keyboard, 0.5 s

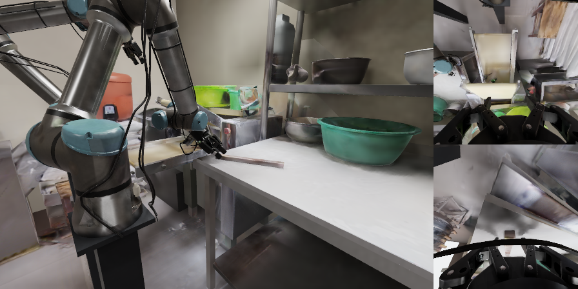R 24 295 833, 71 64 -28, 37 0 93, 59. L -418 -109 1169, 38 87 32, -66 1 75, 88. Camera 378, 0 29 96, 100 0 0

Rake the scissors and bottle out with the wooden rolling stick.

R> x50
